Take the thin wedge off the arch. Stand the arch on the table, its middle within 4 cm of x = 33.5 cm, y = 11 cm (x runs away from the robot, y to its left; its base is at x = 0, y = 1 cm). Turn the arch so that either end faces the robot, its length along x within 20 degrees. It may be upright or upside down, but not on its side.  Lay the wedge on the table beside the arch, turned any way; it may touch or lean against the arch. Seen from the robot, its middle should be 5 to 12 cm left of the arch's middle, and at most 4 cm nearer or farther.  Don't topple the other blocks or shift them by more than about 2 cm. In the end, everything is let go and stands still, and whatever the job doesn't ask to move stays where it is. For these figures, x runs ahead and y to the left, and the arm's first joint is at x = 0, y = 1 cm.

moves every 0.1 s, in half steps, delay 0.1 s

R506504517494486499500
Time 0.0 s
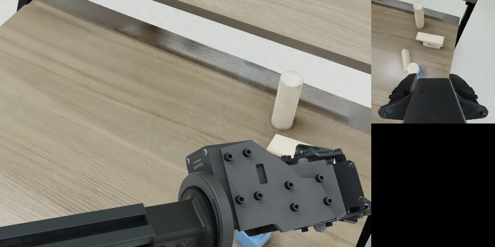C552 R524603307523586545405510529056

R511512531488472499500
R512518539482462498500
R510524545482460500500
R512522545482460500500
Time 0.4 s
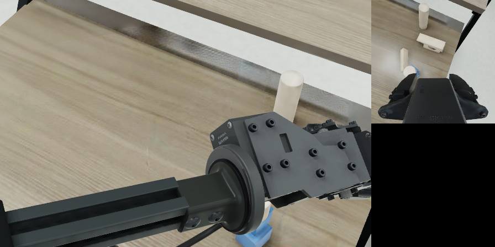C552 R527603312519589542402515512056

R510522545482460500500
R510524545482460500500
R510524545482462498500
R510526545480462498500
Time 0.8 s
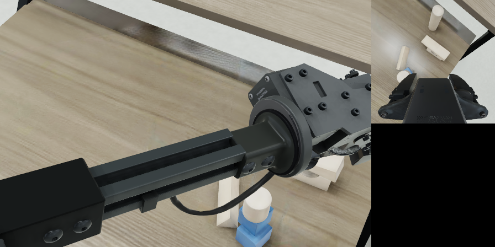C552 R530605320511593536403518484056

R510524545480460500500
R510528545482460500500
R510532543482460500500
R508536541482460500500
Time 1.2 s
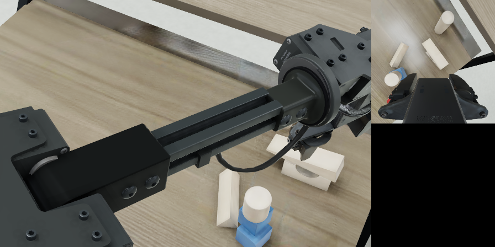C552 R533607328505596526411517458056

R510538539482462498500
R507542535480462498500
R505546533480462500500
R500534520488476501500
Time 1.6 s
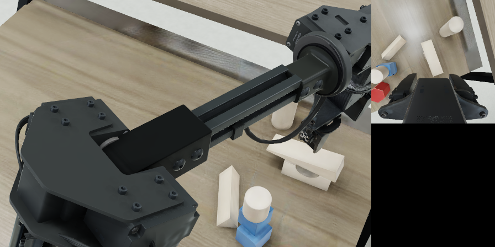C552 R536612334503599515425512435056

R499536514490478501500
R501532510488476501500
R499536512488476501500
R495528510490484501500
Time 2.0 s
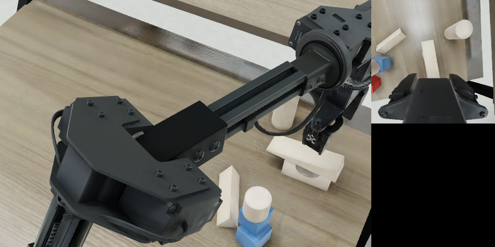C552 R537617337502600509437508423056

R495524506494490501500
R498522504494490501500
R498524502494490499500
R498526502494490499500
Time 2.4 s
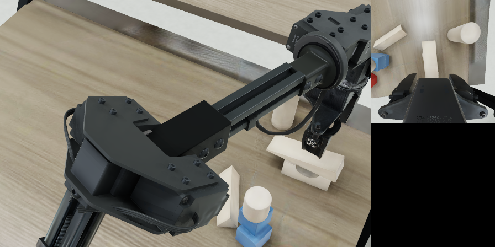C552 R537620337502600505442505419056

R496526504494488501500
R496524504494490501500
R496520502496494502500
R496510504
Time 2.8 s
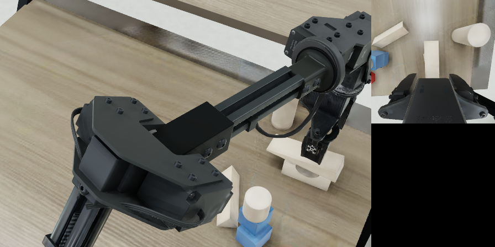C552 R537623337501600502446502416056

R496508502
R498508502
R498508502
R498508502
R496508502
R498506502
R496508500
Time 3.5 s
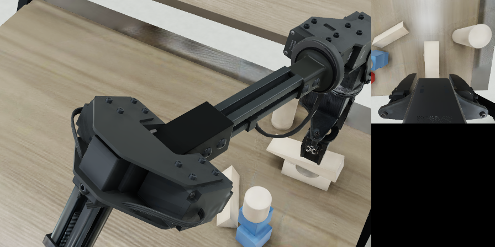C552 R536624337501600502446502416056

R496506502
R496508502
R496506502
R498506500
R498508500
R498506500
R498506500
R498506500
R498504500
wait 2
R496522500
R494540499
R492552497
R494552497
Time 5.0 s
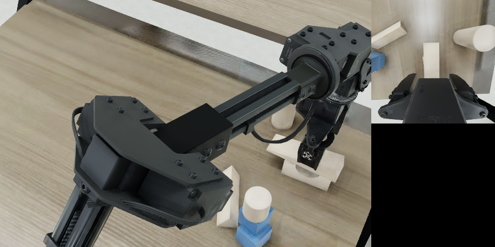C552 R536628338502600502447503415056

R496542498
R498534496
R496520500500500500460
R498510500498500500460
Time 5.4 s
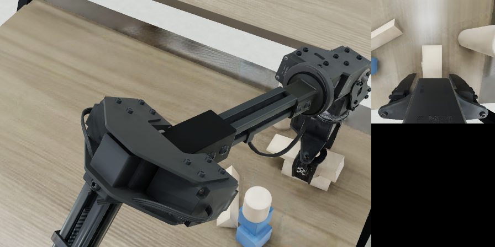C552 R536635338502600502447503415050

R498504500498500500470
R500504498500500500486
R500504498500500502486
R500502500500502500486
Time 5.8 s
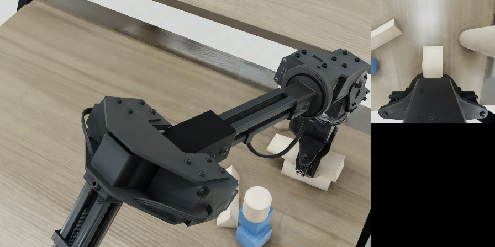C552 R536635338502600502447502415029

R498486498
R500468500
R502452502
R504446502
R504460502
R504476502
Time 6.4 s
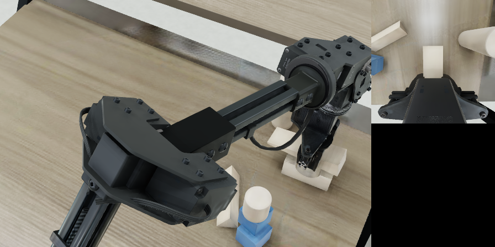C552 R535631338500600500447500415029

R500490500
R498492500
R500490500
R500492498
R500492500
R500492500
R500492498
R500492500
R500490500
R500492498
R500492498
R500492498
R500490500
R500492498
R500492500
R500494498
R500492500
R500494500
R500494500
R500494498
R500492500
R500494500
hold
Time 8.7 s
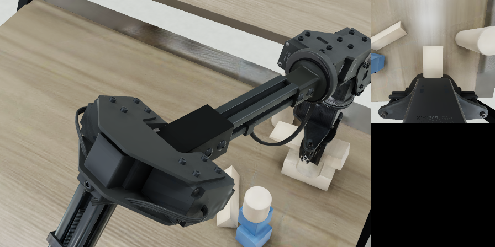C552 R536629338501600501448501415028

R500496498
R480488502500508500490
R457480506500516500490
R435480512500520500490
R424488515500520500490
R422494517502518498490
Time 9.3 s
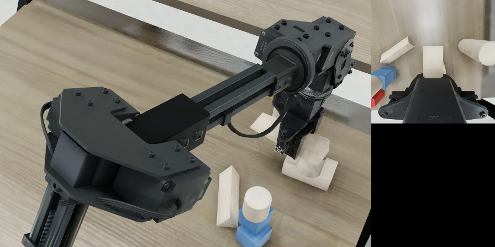C552 R527626338500600499437499422028

R422494517502520498490
R422494515502520498490
R422496515502520498490
R447498511502512498490
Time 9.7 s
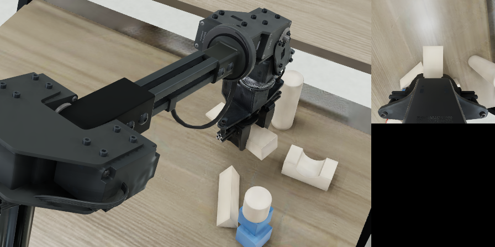C552 R512625341500600499425500433028

R449498513502510498490
R438500514502520500490
R424498519502520500490
R446498515502510498490
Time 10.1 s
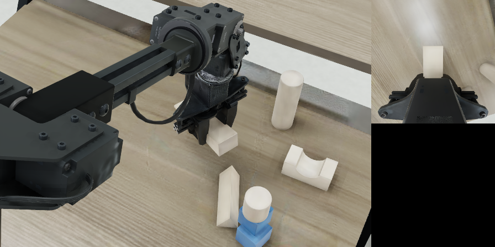C552 R501625343500600499417500444028

R444500515502512500490
R436500516502520500490
R424502521502520500490
R446500519502510498490
